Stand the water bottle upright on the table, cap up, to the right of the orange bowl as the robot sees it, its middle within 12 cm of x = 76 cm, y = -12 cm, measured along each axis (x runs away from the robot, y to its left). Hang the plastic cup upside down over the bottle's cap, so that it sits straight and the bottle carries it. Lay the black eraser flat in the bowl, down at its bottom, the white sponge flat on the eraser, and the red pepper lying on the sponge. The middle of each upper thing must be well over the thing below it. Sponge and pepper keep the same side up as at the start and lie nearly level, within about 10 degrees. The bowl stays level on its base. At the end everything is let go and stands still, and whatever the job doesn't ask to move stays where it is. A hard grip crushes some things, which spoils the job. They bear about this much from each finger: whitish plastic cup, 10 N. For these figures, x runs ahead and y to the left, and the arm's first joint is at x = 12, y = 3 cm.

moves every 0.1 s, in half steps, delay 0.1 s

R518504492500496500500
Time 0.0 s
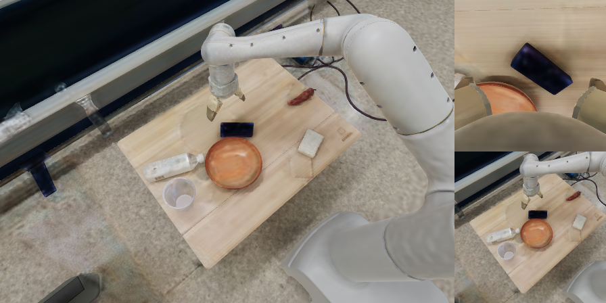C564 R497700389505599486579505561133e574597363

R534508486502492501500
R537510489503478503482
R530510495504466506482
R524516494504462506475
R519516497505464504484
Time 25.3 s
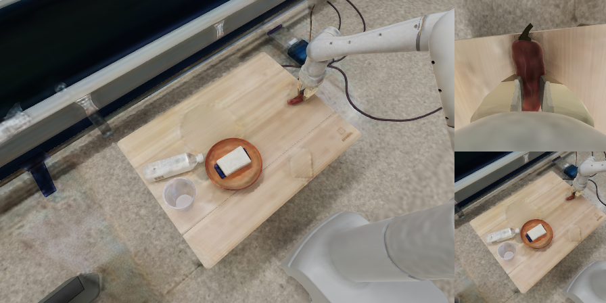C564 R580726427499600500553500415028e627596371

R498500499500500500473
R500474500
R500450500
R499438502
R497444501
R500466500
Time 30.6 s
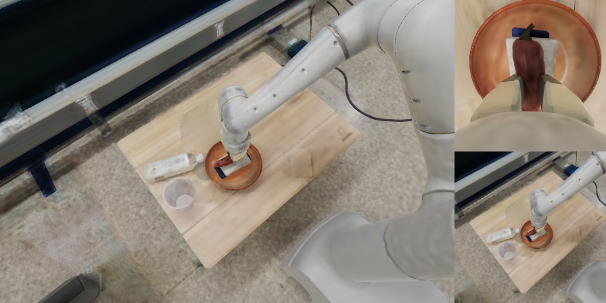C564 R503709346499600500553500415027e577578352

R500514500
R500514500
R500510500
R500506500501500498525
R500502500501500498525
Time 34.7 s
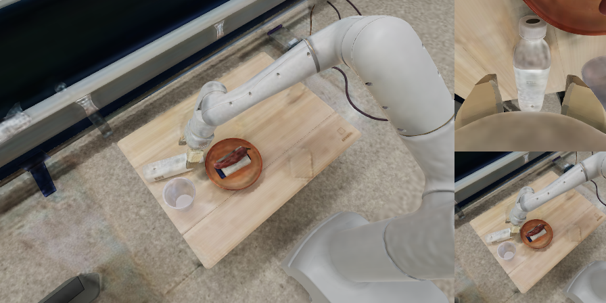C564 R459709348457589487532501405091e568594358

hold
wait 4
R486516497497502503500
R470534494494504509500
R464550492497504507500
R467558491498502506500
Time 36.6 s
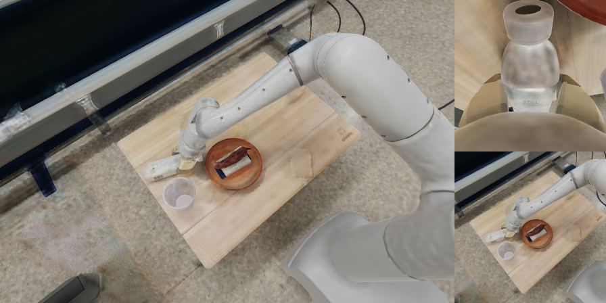C564 R450721346452586485530500405071e559603358

R490480513
R491462511
R495446507500502500460
R494444504499500502460
R495454502499500502460
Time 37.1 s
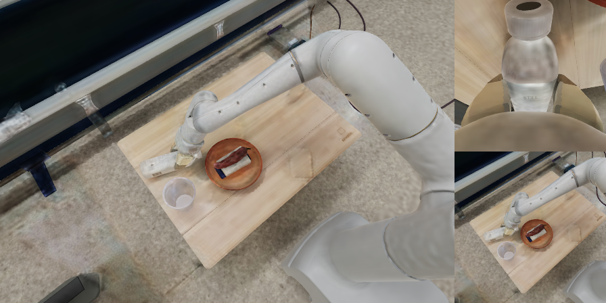C564 R449714347453587485530500405062e561601357

R497474503499500502460
R495486502
R497492501
R497494501
R497496501
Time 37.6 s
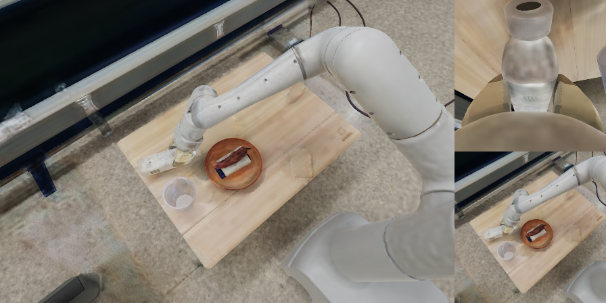C564 R449711347453587484531500405062e562599357

R497496501
R500496500
hold
hold
hold
hold
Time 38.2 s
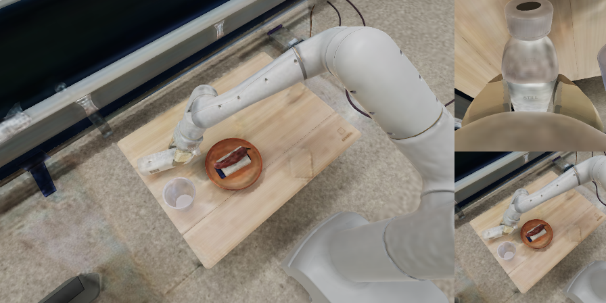C564 R448711347452587484530500405062e563598357

R500476500
R500454500
R504428506513490501490
R508414512523480501490
R517412517528474500490
R523422522530474501490
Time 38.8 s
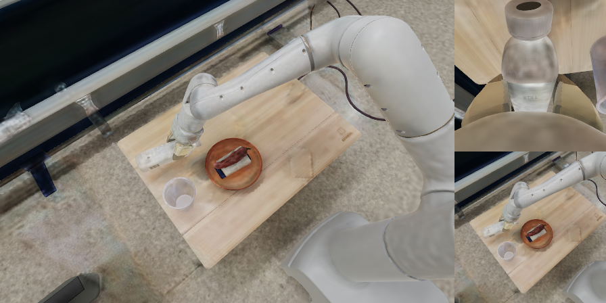C564 R451695349455589490542511410062e567589354

R534436529530476501490
R540444535528476500490
R544456539528474500490
R548462541528474500490
R551472540529476499490
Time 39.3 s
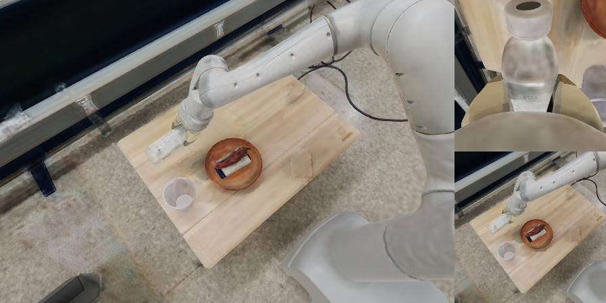C564 R461683357456590502562532428062e577578352

R550476542528476500490
R551482540528474500490
R550484542528474500490
R549488539528474500490
R549492539528476500490
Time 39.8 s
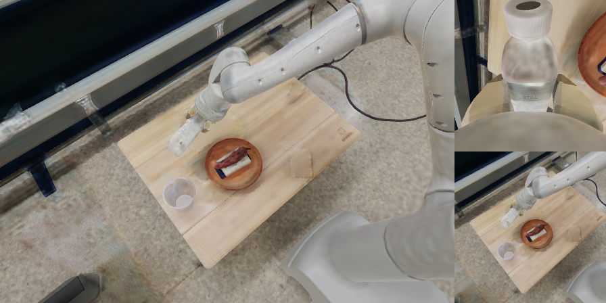C564 R473679366454588514576547456062e588572350

R549494539529476499490
R550496537529474499490
R549496539528474500490
R550496542528476500490
R552498542529476499490
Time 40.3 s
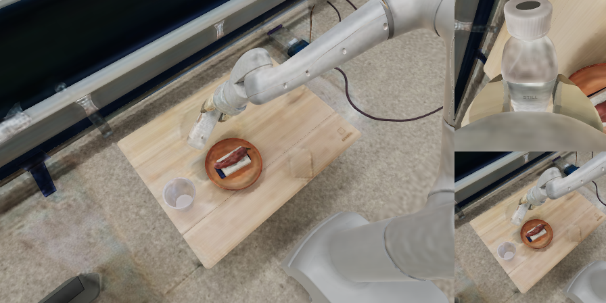C564 R485679375449583524583554489061e598567349

R553498541529474499490
R551498540528476500490
R553498541528476500490
R553500541529476499490
R553498541529476499490
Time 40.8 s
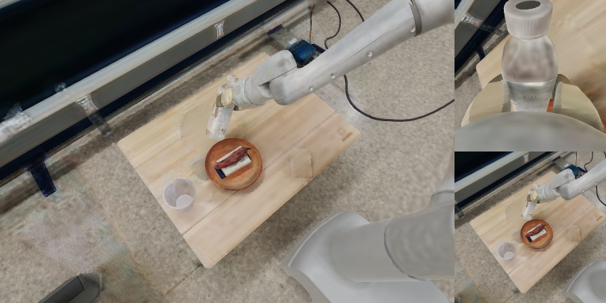C564 R497679384443576532582552523061e608565348

R553498539529474499490
R553500539526474500490
R555502539526476500490
R557504540527476498490
R559506541527476498490
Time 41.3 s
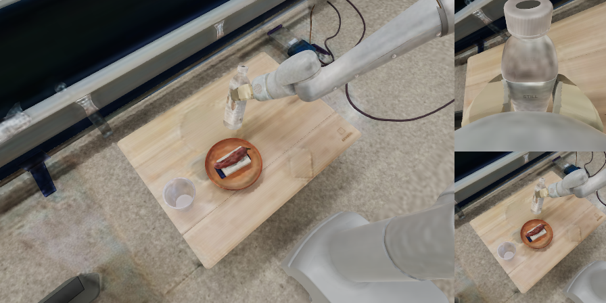C564 R509678393435567535572542555061e620565349

R558506543526476500490
R563510542526478500490
R564510545526478500490
R565512548526478500490
R567514548526478500490
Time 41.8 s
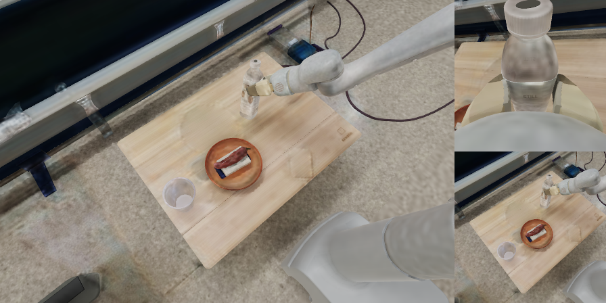C564 R522678402426558534556523580061e636571351

R566520546524480499490
R565524548522480500490
R562532544522480500490
R560538544520484499490
R539530526509492499490
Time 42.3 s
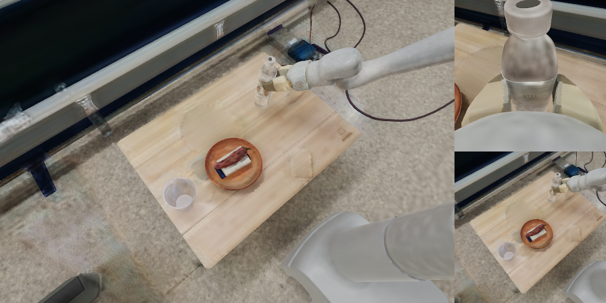C564 R534682411420552531539505592061e650581355

R526534517504498501490
R514536512504496501490
R519540512502496501490
R513528510
R507524505
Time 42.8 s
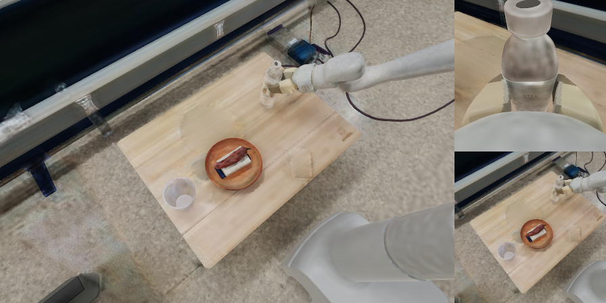C564 R540690415419550529534501594061e657591358

R502522501
R500520500
R499516502
R499510502
R499510502
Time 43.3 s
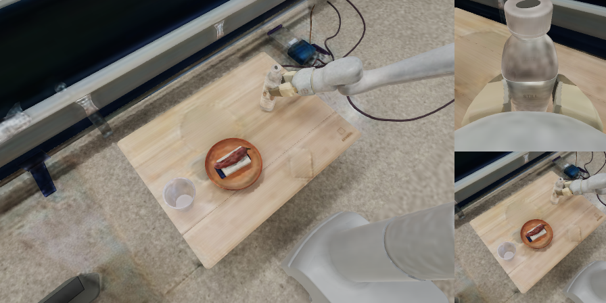C564 R540694415418550529534501594061e658595359

R501512503
R501512503
R501512503
R499508502
R499504502502500501529
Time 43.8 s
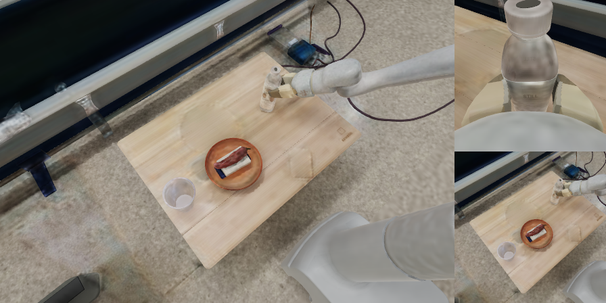C564 R540696415418550529534501594061e658597360

R499502502502500501529
R501502503500502500525
R502502501500500500506
hold
hold
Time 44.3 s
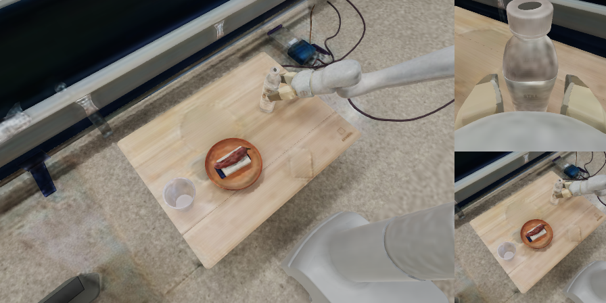C564 R540697415418550529534501594089e659597360

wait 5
R518492492
R537482483
R551474471
R552470463
R539472451
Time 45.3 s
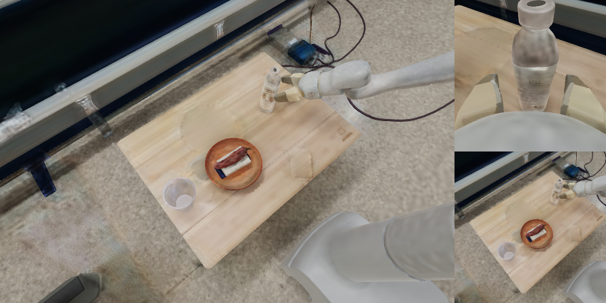C564 R548693410418550529534501594089e665594355

R529474443
R511480435502498501500
R500486435
R486492434501498503500
R477496433
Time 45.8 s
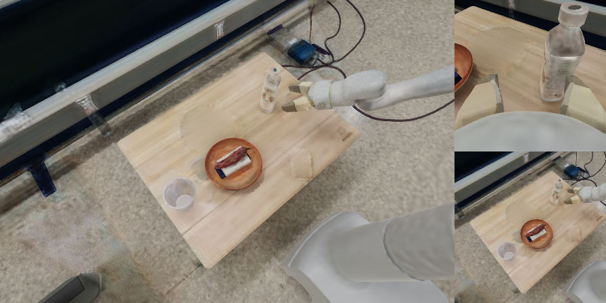C564 R549689394417548529533500594089e672591348

R472502435499498502500
R468504435499496502500
R463506438
R461508437499496504500
R457508435499496504500
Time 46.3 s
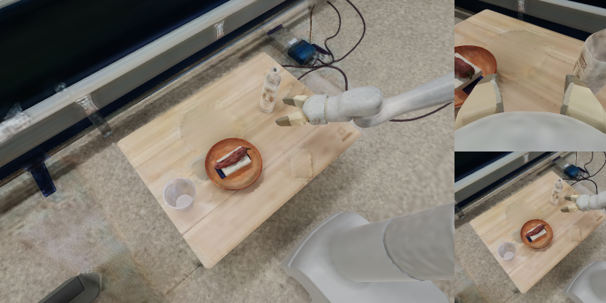C564 R541689379416547528531500595089e671595350

R458510438499496502500
R457508435499496502500
R457508435499494504500
R458508433499494504500
R457508435
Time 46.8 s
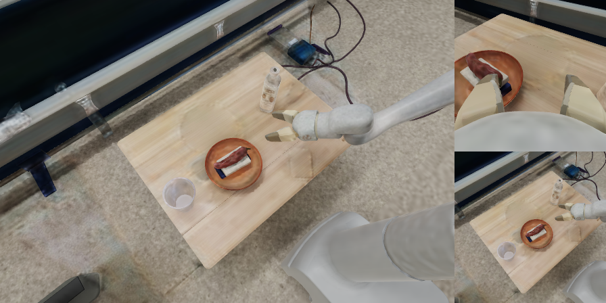C564 R532690366414544526529501596089e666601355

R456508433501496503500
R456508433501494503500
R457510431499494502500
R456508433499494502500
R457510431499494504500
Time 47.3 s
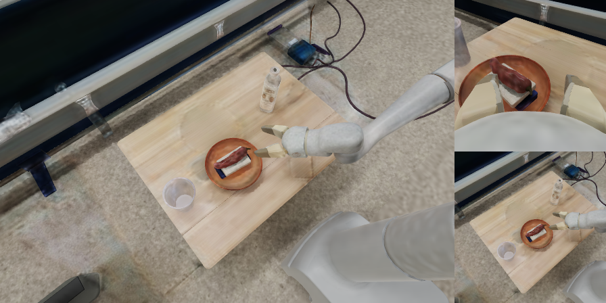C564 R520691350413542525527500596089e654610364

R457510431499494504500
R457510429499494502500
R457508431499494502500
R455508430499494502500
R457510431499494502500
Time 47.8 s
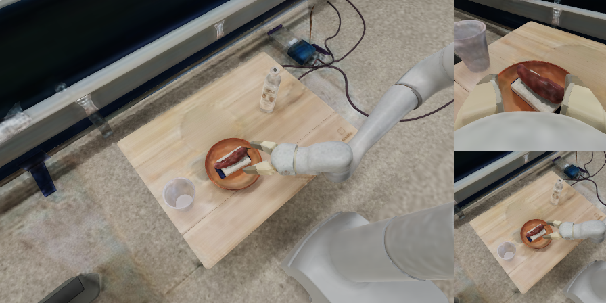C564 R511693338411540523525500597089e640620371

R456510428499492502500
R455512430499492502500
R454514432499494502500
R453516436499496504500
R450520437499494504500
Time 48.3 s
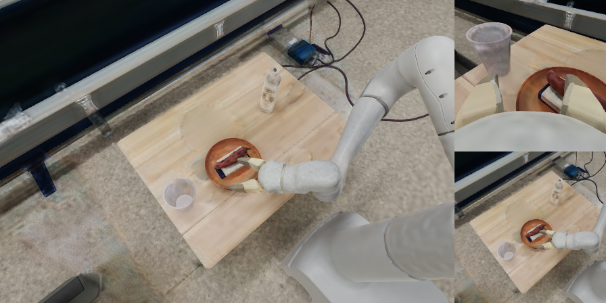C564 R501695323410537521523500597089e619631375

R449524439499494502500
R446528446
R447532449500494500500
R468524466
R473526476
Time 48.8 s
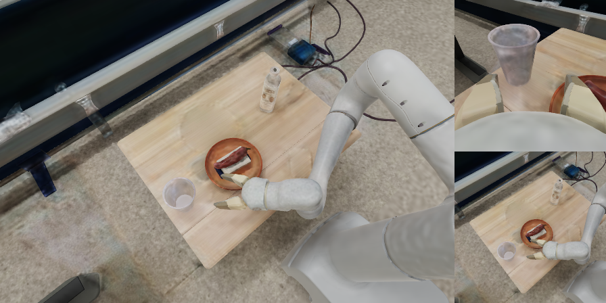C564 R488699312408535518519500598089e598643375

R467526485
R467528480
R482518486500498500500
R486518492
R484518498e475494497
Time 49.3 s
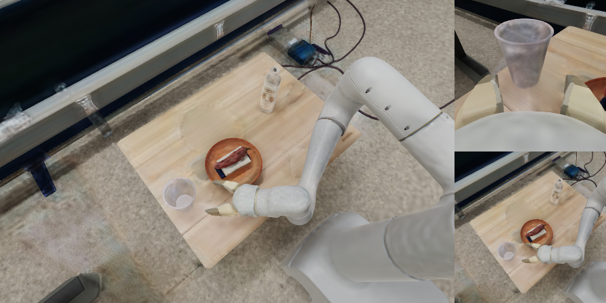C564 R481704309408535517519500598089e589647373

R484518496e472490495
R487510495
R489510496501498503500
R490510498
R493512497e484490498
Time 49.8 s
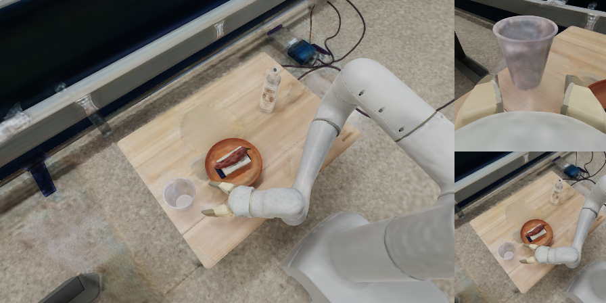C564 R478707309408534517518500598089e586647373

R493510497e480484496
R491506496
R494504498
hold
hold
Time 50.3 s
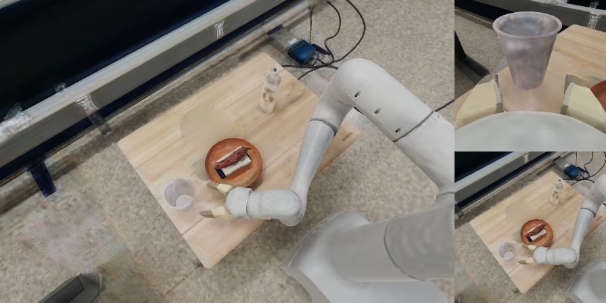C564 R477709308407534517518500598089e582647372

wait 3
R483510504
R467518508
R457524504500498500489
R456524502498498499489e463494490
R467520502498500499493e465488490
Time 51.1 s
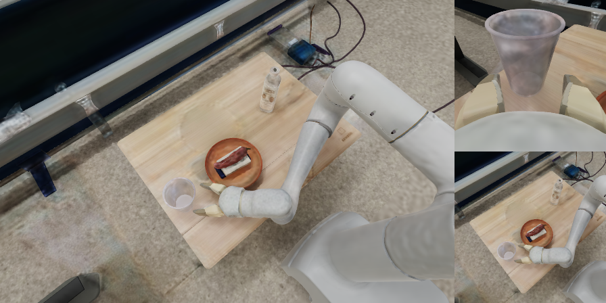C564 R469713310408534517518501598079e578647371

R470510499
R474508500
R478508500
R483510500
R487508499e479482494
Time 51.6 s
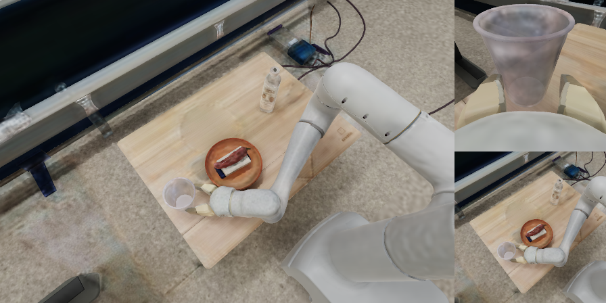C564 R463715311407534517518500598078e573646369

R492506499e479478494
R490500498
R489502500
R489504500
R489504500e483482493
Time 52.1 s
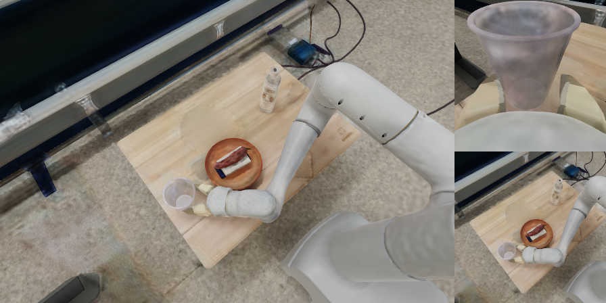C564 R461716312407534517518501598078e569644368

R494502498e481478493
R496498499
R499498497
hold
hold
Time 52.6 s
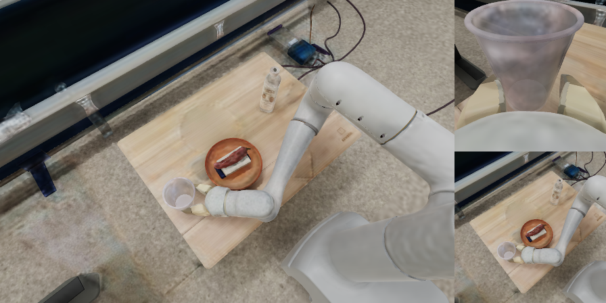C564 R460717312407534517518501598078e567642367

hold
hold
R501500498500498500485
R501500498500498500485
R501500503500500500491
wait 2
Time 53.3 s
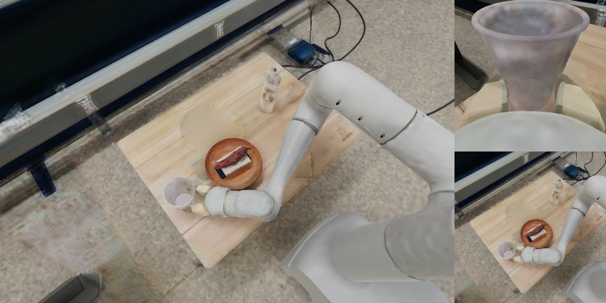C564 R460717311407534516517501598067e567640367

hold
R500500500500500500507
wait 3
R500476500
R500450500
R497436501
R497440501e504444495
R497464501e500462496
